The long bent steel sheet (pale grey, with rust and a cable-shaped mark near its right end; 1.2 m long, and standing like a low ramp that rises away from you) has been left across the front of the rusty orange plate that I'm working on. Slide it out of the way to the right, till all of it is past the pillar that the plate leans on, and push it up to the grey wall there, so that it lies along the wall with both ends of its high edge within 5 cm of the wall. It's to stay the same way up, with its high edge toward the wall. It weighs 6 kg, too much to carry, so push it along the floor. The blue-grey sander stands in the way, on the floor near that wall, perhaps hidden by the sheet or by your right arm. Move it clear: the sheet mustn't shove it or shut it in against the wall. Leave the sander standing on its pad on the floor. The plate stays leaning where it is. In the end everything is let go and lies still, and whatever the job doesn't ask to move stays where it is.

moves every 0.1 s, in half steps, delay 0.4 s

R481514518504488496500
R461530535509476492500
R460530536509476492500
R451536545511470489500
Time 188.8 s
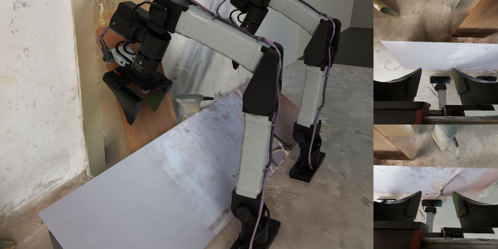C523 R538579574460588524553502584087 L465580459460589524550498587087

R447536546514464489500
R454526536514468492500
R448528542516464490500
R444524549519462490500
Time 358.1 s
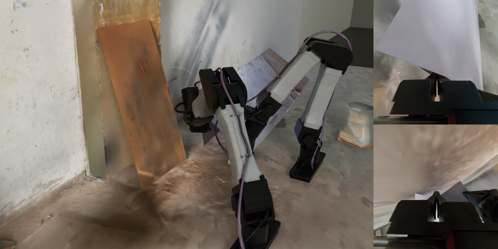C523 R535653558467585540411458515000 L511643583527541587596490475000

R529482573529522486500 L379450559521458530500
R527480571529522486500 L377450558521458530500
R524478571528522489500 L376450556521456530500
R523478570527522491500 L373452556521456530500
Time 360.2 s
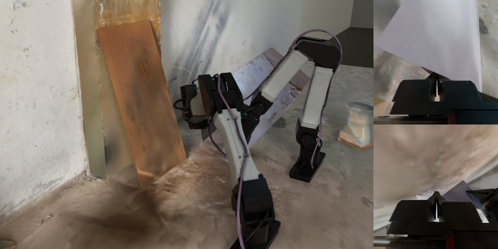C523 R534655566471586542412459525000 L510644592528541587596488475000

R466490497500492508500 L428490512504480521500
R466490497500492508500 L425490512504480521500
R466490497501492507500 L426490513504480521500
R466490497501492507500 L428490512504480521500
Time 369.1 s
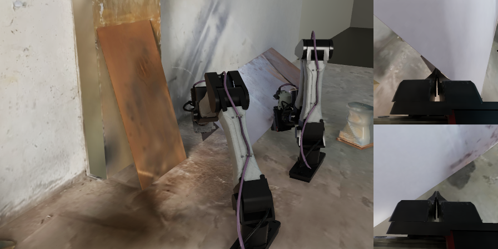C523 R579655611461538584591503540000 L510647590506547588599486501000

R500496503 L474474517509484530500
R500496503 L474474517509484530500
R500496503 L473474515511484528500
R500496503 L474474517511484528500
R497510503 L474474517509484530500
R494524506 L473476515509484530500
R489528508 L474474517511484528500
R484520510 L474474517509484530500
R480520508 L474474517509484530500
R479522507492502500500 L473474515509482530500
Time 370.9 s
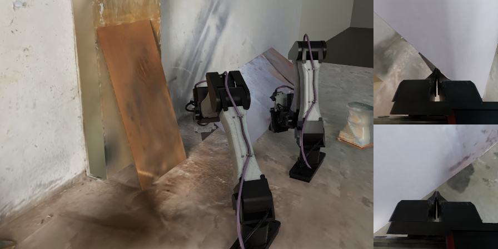C523 R577657615465534587593499537000 L508647590498546589599492506000

R421508485488468514500 L447436526521484522500
R421508487488470514500 L446436527521484519500
R420508489488470514500 L446438530522486514500
R417506489488470514500 L444438532522486514500
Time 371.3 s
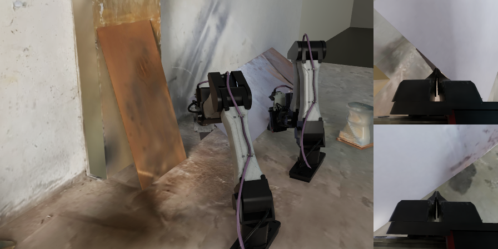C523 R575656615464534587593500538000 L506647591491544589599499510000

R415506490488470514500 L449440533522488512500
R417506492490470513500 L453440535522490512500
R417506492491470514500 L453440535522490509500
R418504493491470514500 L456442535522492509500
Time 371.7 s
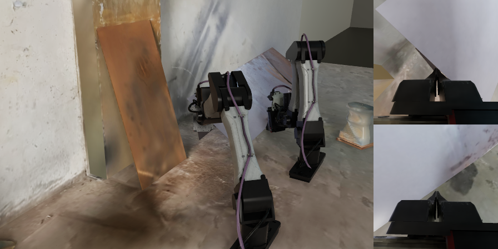C523 R574657616466535587593500537000 L504646591487543589599503513000

R419504495491470514500 L457442533521492507500
R419504495491472514500 L457444533521492507500
R421504496491472514500 L458444532521494507500
R424504496493474513500 L460446533520494506500
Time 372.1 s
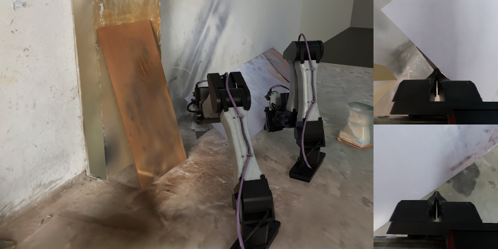C523 R572656616466535587593500537000 L502646593485542589599504515000

R424504496493474513500 L461446532520494506500
R424504499493474513500 L461448532520494506500
R426502499493474513500 L464448532520496506500
R426502499493474513500 L464450532518496505500
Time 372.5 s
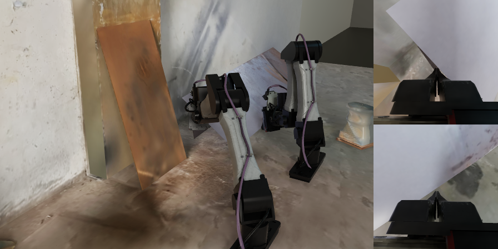C523 R569656616466535587593500536000 L499645594483541590598505517000

R426502502494476511500 L466450531518496505500
R426502502494476511500 L466452531518496505500
R429502502494478511500 L466454528518496505500
R429502502494478511500 L466456528518496505500
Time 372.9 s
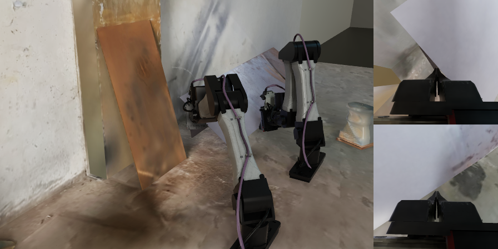C523 R567656617465534587593501537000 L496645596481540590598505518000

R431500503494478511500 L466456528517496503500
R429500505494478511500 L468456528515496504500
R429500505494478511500 L468458528515498504500
R432500505496478510500 L467460526515498504500
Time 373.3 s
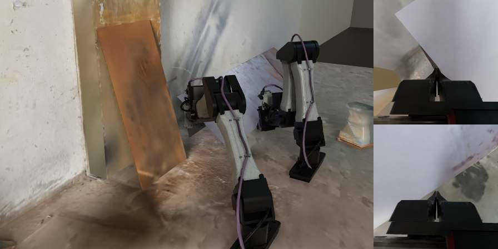C523 R565656617466534588593501536000 L494644598480539590598505519000

R448502503496482507500 L488472522511502500500
R462504504494488506500 L508482517506508497500
R470506504494490503500 L518488513504510496500
R477508502494492503500 L527494513503512494500
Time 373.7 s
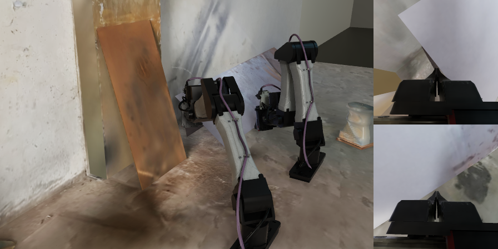C523 R562656618466534588593502535000 L491644599479537590598505521000

R482508504494494503500 L534498512502514493500
R486510503494496500500 L538502510500514492500
R489510503494496500500 L544506511499516490500
R491512503494498500500 L548508509496518490500
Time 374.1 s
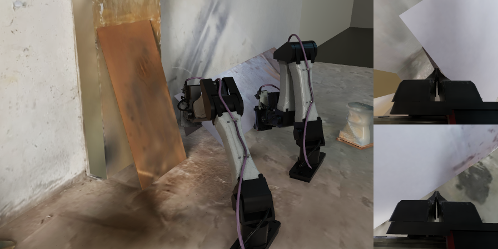C523 R562656618466534588594502535000 L491644600479537590598505521000

R494512503493498498500 L554510509496520490500
R500512503493500498500 L558514508495520489500
R500512503493500498500 L561516508495522489500
R499512501 L559514509495522489500
R499510501 L559514509495520489500
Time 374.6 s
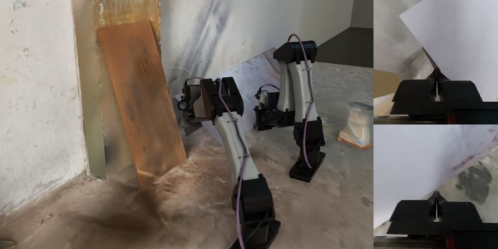C523 R562656618467534588594502535000 L491644599479538590598505521000

R499512501 L559516509496520487500
R499512501 L559514509497520489500
R497510503 L559514509497520489500
R499510501 L559514509497520489500
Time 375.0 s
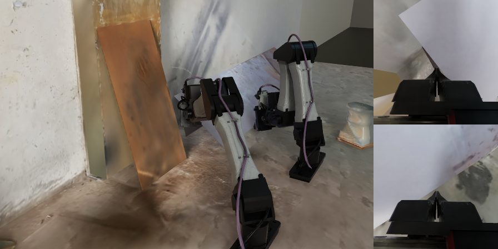C523 R562656618467535588594502535000 L491644599479539590598505521000

R499512501 L559514509497520489500
R499510501 L559514509497520489500
R499510501 L559514509497520489500
R499512501 L558514508497520489500
R497510503 L556514509497520489500
R499512501 L556514509497520489500
R499512501 L556514509496520490500
R499510501 L556514509497520491500
R499510501 L555512508497520491500
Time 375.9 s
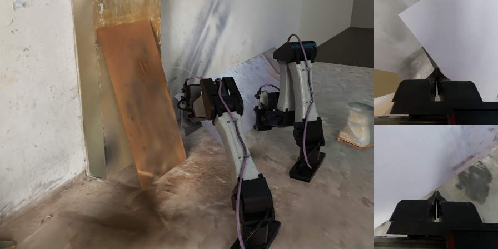C523 R562656618467535588594502535000 L491644599479539590598504521000

R499510501 L556512509499520490500
R499512501 L556514509499520490500
R499512501 L556512509499520490500
R499510501 L555512508499520490500
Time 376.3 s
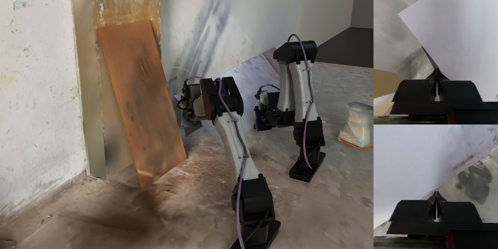C523 R562656618467535588594502535000 L491644599479539590598504521000

R499510501 L555512508499520490500
R500500500500500500500 L500500500500500500500
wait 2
L504500501
R497512500497500500500 L512500486
R497522500493502498500 L519498473
R490524504493502498500 L525496459
R484524507493500498500 L522468456
R462510506494490503500 L510424465514498503500
R442498506496480507500 L501410466517496503500
R428494503496474510500 L488404467517492503514
R415488504497468514500 L484402469517490503507
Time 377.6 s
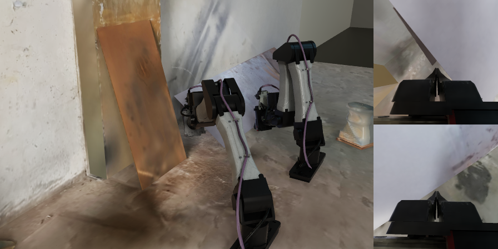C523 R562656619469534589595501532000 L498654593483547587598503518000

R409486504497464514500 L486400471516490502507
R402484503497460517500 L489398472516490502500
R398482504498458518500 L491400470514490500505
R395480504498458518500 L489406466511488500500
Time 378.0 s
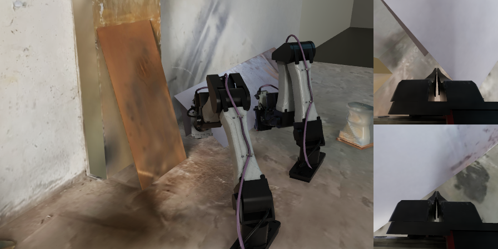C523 R563656619471534590595501530000 L503652587485549586599503515010

R500500500500500500500 L500500500500500500500
R500500500500500500500 L500500500
R506502500 L490506501
R503502497 L489490497
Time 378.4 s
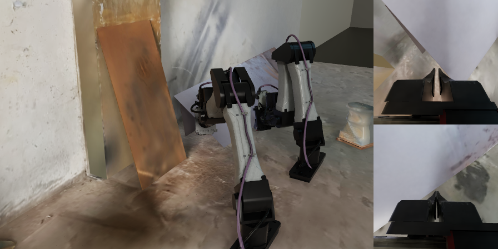C523 R562656619471534589595501530000 L508645583487547587599502513011

R504502499 L483480500
L483480500
L486460474506496500515
L489440449506496500515
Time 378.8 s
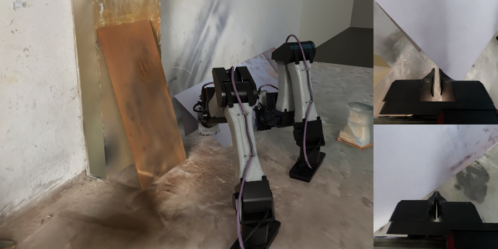C523 R562656619471534589595501530000 L509647583488549586599502512011

L512428438508496500485
L523402447517492500475
L539402468525488500488
L547418480528482500500
